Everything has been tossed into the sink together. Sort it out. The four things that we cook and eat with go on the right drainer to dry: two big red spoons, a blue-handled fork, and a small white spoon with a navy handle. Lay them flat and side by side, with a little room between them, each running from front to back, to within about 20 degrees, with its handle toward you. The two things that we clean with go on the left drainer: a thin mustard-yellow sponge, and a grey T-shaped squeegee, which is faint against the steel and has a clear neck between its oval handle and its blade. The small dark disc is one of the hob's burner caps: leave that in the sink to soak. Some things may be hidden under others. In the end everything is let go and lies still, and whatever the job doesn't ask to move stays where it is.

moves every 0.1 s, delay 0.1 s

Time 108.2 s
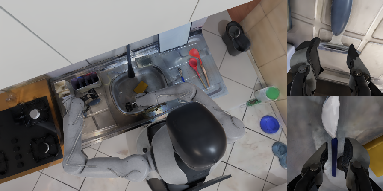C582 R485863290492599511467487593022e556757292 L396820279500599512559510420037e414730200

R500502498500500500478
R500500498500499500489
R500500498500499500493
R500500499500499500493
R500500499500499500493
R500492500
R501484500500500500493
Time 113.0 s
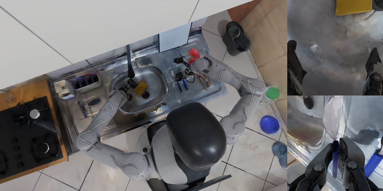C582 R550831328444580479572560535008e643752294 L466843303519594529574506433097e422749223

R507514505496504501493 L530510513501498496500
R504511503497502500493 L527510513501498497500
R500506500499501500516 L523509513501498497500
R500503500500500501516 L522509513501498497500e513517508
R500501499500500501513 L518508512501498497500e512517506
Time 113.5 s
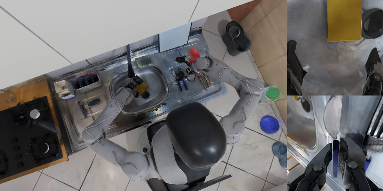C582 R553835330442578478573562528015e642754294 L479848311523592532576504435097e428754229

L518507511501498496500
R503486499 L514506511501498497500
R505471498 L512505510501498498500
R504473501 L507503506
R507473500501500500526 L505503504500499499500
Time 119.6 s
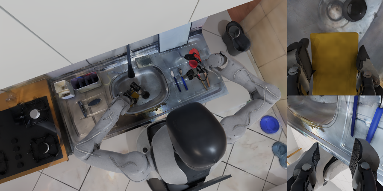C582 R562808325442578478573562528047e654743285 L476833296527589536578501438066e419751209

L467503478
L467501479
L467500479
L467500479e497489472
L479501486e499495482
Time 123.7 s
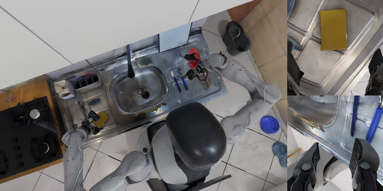C582 R562808325442578478573562528047e655743285 L417810248525589537579504439105e425710163

R523510511507499491483
R530513513509499486489
R531513513510499484500
R529511512510498483500
R527510512510498483500
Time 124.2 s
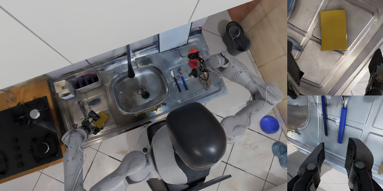C582 R575814332460591489583541537032e656741284 L417810248525589537579504439105e425710163

R525510511510498484500
R522509508509498486500
R515507505506498490500
R512507504504498493500
R512508504503499494500
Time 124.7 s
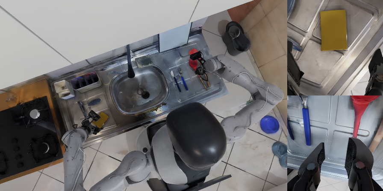C582 R586818337483599503589513544032e656741284 L417810248525589537579504439105e425710163

R510508502502499495500
R508507502502499496500
R507506501501500496500
R506506501501500497500
R504505501501499497500
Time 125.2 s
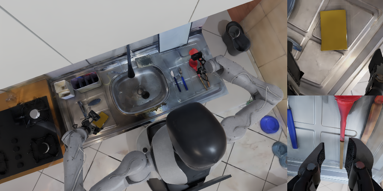C582 R591820339491599507589505545032e656741284 L417810248525589537579504439105e425710163

R505505501501499497500
R505505501
R504504501501500498500
R503503500
R501502499
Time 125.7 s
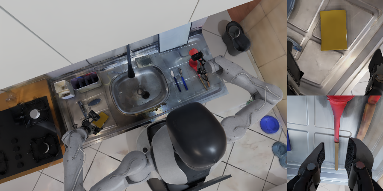C582 R593822340495599509589501546032e656741284 L417810248525589537579504439105e425710163

R500502499
R501502500
R501502500
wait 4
R500510500
R500520500499500499500
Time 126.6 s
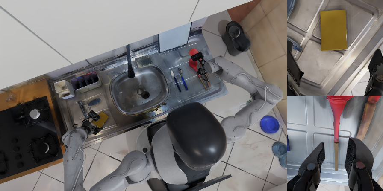C582 R593823340495599510589500546032e655741285 L417810248525589537579504439105e425710163

R500526498
R499525499498500499500
R500521499
R499517499
R499513498
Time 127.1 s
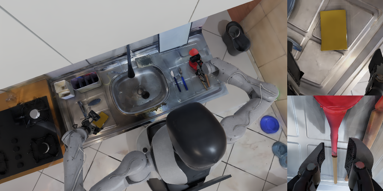C582 R594834340497600508589499545032e653744287 L417810248525589537579504439105e425710163

R499511498
R499506499499500501469
R499502499499500501469
R499500499500499500478
R498499499500499500479
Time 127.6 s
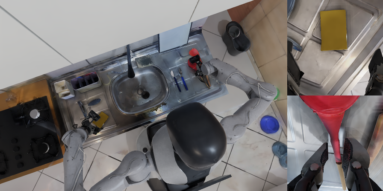C582 R594837340497600507589500545021e652745287 L417810248525589537579504439105e425710163

R498499499500500500480
R498500499500500500480
R498495500
R499489500
R494483503500501502490
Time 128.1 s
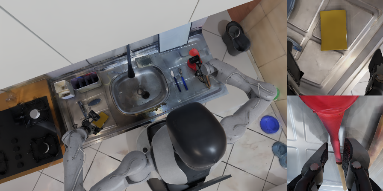C582 R593836339497600507589500545021e652745288 L417810248525589537579504439105e425710163

R490479505500502503490
R484478506499503504490
R479479506498503505490
R486487506500502503490
R495495505
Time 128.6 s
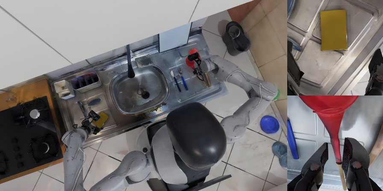C582 R587828340491600504590506543021e651744289 L417810248525589537579504439105e425710163

R500499502
R500499502
R500499502
R500499502
hold
hold
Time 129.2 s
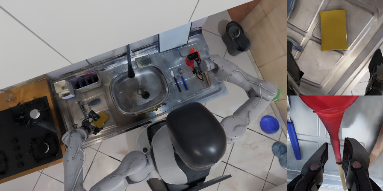C582 R586827340491599505591506542021e650744290 L417810248525589537579504439105e425710163

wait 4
R486504502501505499490
R472508504503510498490
R473515502503507498490
R483521501501503499490
R495520501
R499517499499501499490
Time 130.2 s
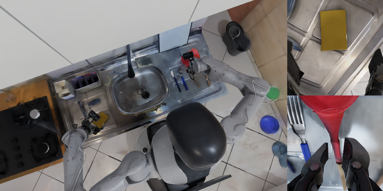C582 R577832343494599510595503532021e645748294 L417810248525589537579504439105e425710163

R501509498500501499516
R501505497499500499516
R501502497499500500514
R501502498
R501502498
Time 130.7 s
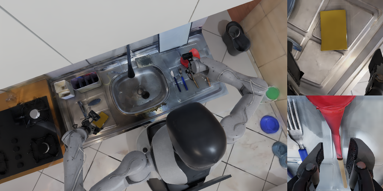C582 R577835343495599511595502531036e643749295 L417810248525589537579504439105e425710163

R501502498
R501502498
R504485498
R506469497
R512453497501500500525
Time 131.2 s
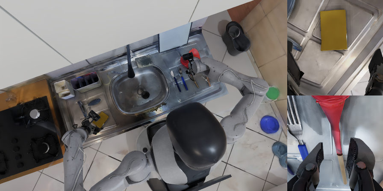C582 R578832342495599509595502531036e645747294 L417810248525589537579504439105e425710163

R517446495502500500525
R521447495502501500517
R521451495
R513471498
R504488502
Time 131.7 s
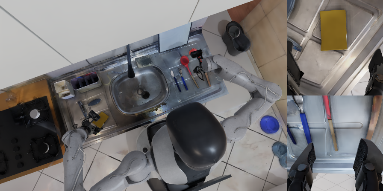C582 R586810338495599509595502531061e653739288 L417810248525589537579504439105e425710163

hold
hold
hold
hold
hold
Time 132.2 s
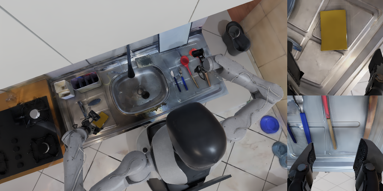C582 R587808338495599510595502531061e654739287 L417810248525589537579504439105e425710163

hold
hold
hold
hold
hold
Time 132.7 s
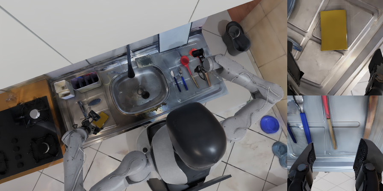C582 R587808338495599510595502531061e654739287 L417810248525589537579504439105e425710163

hold
hold
hold
